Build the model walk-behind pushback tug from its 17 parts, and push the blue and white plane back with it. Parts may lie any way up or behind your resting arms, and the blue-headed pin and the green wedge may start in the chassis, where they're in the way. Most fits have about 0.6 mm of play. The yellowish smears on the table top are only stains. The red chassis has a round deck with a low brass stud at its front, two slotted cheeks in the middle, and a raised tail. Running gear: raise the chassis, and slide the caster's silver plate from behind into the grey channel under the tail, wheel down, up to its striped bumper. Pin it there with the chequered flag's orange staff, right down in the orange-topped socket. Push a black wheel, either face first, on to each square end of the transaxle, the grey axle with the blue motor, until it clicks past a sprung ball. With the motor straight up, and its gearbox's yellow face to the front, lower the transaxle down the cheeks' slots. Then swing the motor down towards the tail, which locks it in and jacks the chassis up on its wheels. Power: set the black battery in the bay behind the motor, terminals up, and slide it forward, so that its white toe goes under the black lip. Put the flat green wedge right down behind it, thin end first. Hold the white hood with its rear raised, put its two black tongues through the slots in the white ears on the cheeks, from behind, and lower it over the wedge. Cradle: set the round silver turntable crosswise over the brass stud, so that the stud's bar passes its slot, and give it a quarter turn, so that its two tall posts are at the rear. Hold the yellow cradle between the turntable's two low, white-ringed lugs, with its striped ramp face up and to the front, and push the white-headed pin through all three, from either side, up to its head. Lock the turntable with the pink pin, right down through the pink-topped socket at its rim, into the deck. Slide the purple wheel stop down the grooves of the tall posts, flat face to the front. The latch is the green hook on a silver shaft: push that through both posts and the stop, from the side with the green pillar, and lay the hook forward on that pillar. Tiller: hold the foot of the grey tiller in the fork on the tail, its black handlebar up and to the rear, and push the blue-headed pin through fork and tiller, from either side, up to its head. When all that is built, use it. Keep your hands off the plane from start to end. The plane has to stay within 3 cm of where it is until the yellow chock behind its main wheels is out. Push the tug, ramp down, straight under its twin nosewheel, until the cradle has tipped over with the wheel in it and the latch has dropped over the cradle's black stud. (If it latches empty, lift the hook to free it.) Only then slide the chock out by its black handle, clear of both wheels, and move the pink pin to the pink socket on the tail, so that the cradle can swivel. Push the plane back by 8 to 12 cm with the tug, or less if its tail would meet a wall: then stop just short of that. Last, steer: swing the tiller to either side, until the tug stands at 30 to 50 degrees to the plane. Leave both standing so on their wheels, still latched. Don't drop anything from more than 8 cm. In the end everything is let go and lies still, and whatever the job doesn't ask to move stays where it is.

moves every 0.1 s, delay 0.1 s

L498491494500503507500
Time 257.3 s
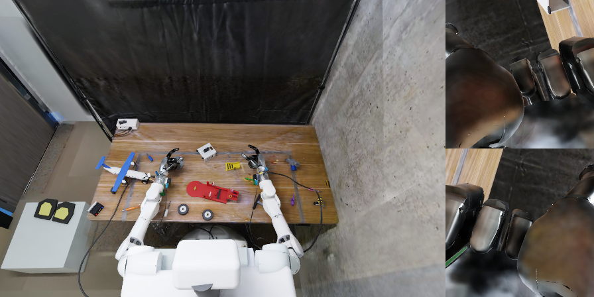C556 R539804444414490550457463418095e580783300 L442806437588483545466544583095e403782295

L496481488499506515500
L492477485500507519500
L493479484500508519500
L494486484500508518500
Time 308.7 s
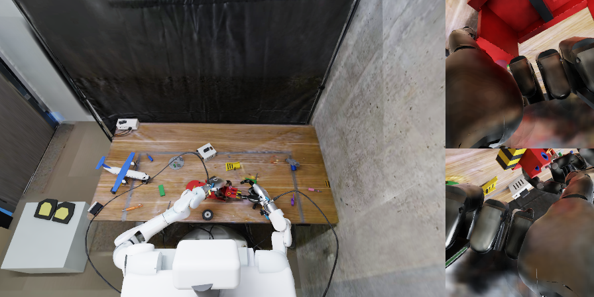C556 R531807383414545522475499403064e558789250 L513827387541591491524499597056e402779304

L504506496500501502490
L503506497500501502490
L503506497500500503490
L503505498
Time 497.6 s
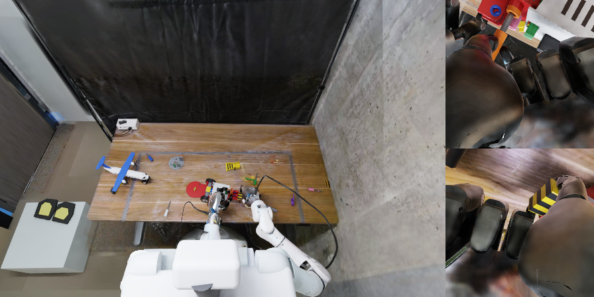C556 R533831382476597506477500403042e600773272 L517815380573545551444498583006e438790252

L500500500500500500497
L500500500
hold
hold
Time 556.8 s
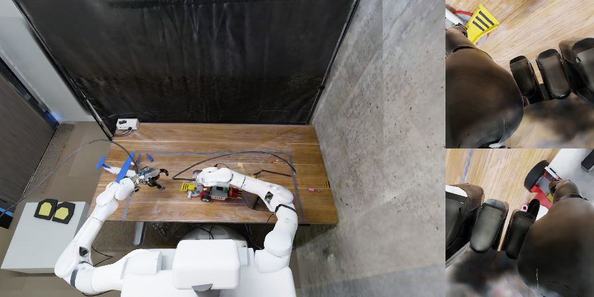C556 R485812397549578539586466461023e570751345 L421806393540591494505504600073e368746276

R537493507502510500500 L482466494499494502500
R537495505502510500500 L490476498499493503500
R538496504501511499500e526488492 L496485503498491504500e501503495
R538497504501511499500e525486493 L501489504497490504500e501505501
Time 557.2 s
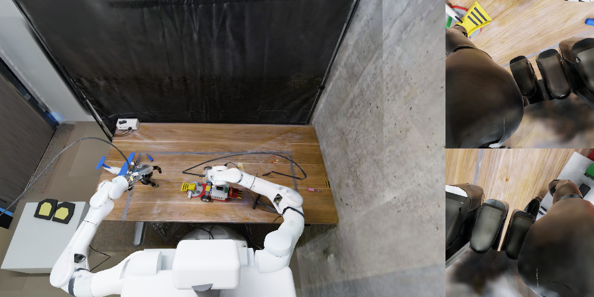C556 R500810400554577533579467448023e580750342 L415796391537593495495507600073e367744271

R539496505502511499500 L511501509499493502500
R539497504502511499500 L519516513500496501500
R539499502501511499500 L522528511498497501500
R539501501501512499500e522490488 L514517507
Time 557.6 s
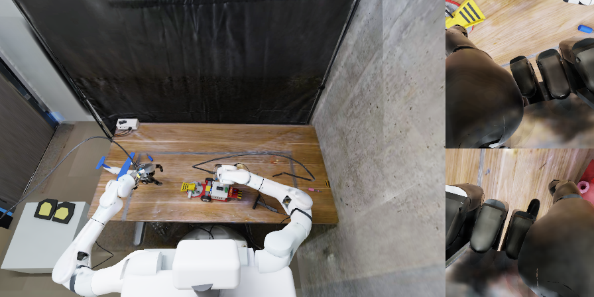C556 R515809402560576525569467436023e588746338 L419799395535594496484509598073e368746274

R539502500501512500500e521489488 L507505503e505513504
R539502500501511499500 L501498502e505515499
R539502500502512499500 L503498501
R538504499502512499500 L502498501
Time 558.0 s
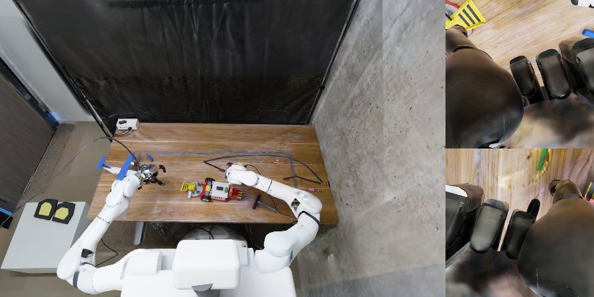C556 R530810403564576516557468425023e596743334 L421802396534594495484511598073e369748276

R537505497501512499500 L501498501
R538506498501512499500e516490487
R538507498502511499500e515489487
R539506499502511499500 Le503508498
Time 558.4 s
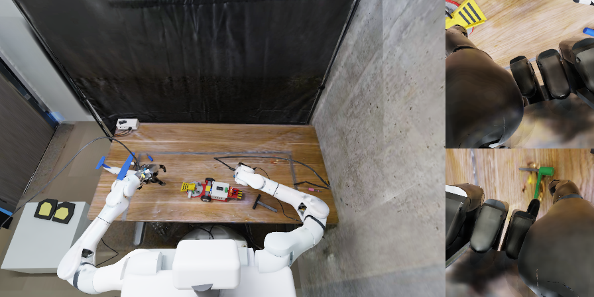C556 R544812402566575506543469415023e602742328 L421802396534594496484510598073e369749276

R538506499502511499500 Le503508498
R537508498502511499500
R537508497502511499500
R537508497503511498500
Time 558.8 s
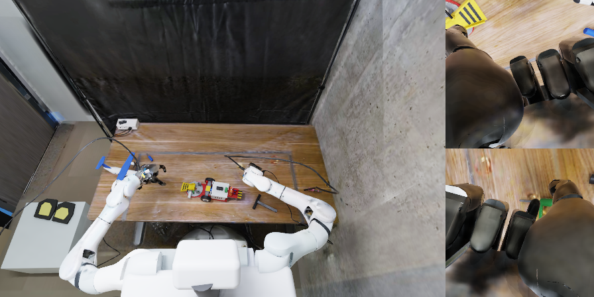C556 R559815402567574498529471409023e607740323 L422802396534594496484510598073e370750276

R538509498503510498500
R538510497503510498500
R539510497503510498500
R538510497503509497500
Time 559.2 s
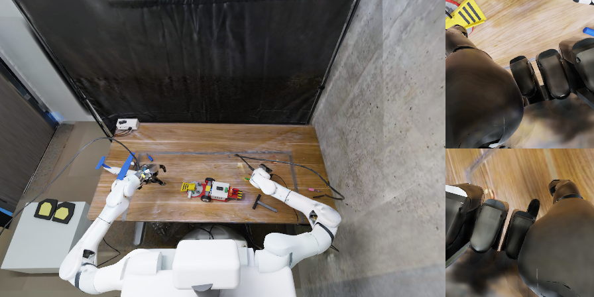C556 R573818402568573492515475404023e610739318 L421802396534594496484510598073e370751276

R538510497503509497500
R537511497503508497500
R538511496503508497500
R538511495503508496500
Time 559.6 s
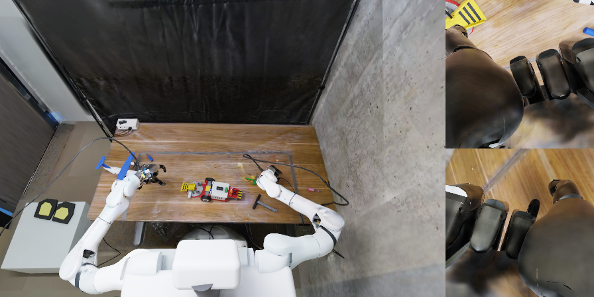C556 R588821402569571487503479402023e612739314 L421802396534594496484510598073e370751276

R538510495504507496500
R537511496504506496500
R538511495503506495500
R538511495503505495500
